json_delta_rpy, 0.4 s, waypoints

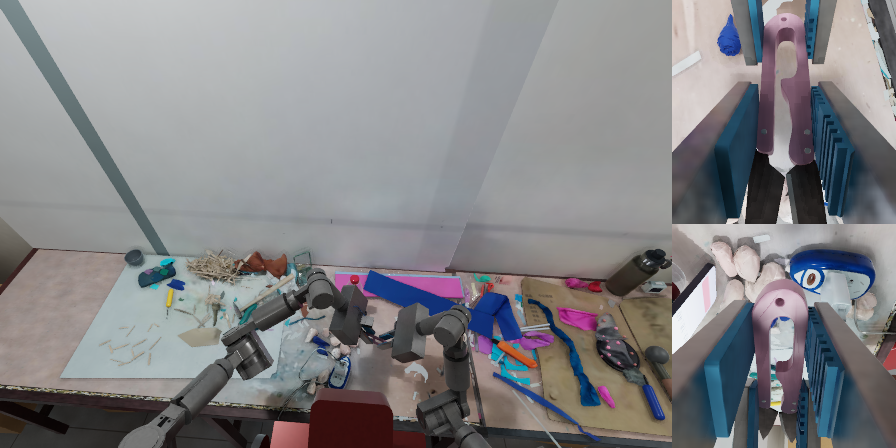R 386 -101 199, 11 52 -84, -98 20 -1, 21. L 396 -57 213, -10 -51 -85, -98 21 -1, 22. Camera -57 12 1205, 67 5 -74, 7 -100 0

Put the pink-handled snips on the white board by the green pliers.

{"right": {"position": {"x": 0.9, "y": -0.5, "z": 0.0}, "rotation": {"roll": -0.1, "pitch": 0.3, "yaw": -0.3}, "grip": 0.56}, "left": {"position": {"x": -0.5, "y": 0.0, "z": 0.0}, "rotation": {"roll": 0.1, "pitch": 0.0, "yaw": 0.1}, "grip": 0.22}}
